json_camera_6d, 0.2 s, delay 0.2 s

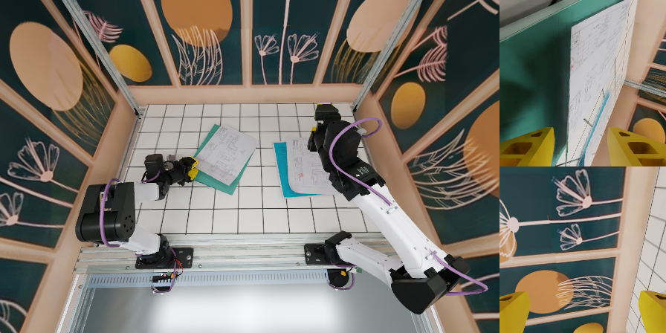R 207 -143 650, -1 -75 66, 3 66 75, 73. L -228 -1 902, 61 -34 72, 20 -81 -55, 36. Camera 845, 0 -50 -87
{"right": {"position": [0.207, -0.143, 0.650], "rotation": [1.000, -0.024, -0.013, 0.025, 0.665, 0.747], "gripper": 0.073}, "left": {"position": [-0.228, -0.001, 0.902], "rotation": [-0.771, -0.474, 0.426, 0.196, -0.812, -0.549], "gripper": 0.036}}

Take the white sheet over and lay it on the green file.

{"right": {"position": [0.207, -0.143, 0.650], "rotation": [1.000, -0.023, -0.013, 0.025, 0.663, 0.748], "gripper": 0.074}, "left": {"position": [-0.224, 0.003, 0.893], "rotation": [-0.746, -0.493, 0.448, 0.187, -0.801, -0.569], "gripper": 0.037}}
